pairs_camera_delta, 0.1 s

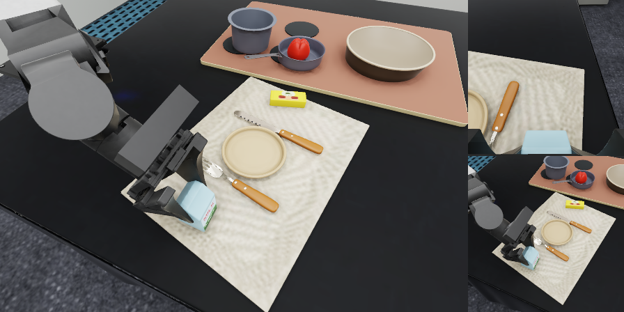R -60 72 354, 73 61 31, -41 75 -51, 43. Camera 374, -2 -58 -81

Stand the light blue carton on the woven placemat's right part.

position x=+0 y=+6 z=-3 rotation rx=-0.9 ry=+1.0 rz=+1.2 grip=-43
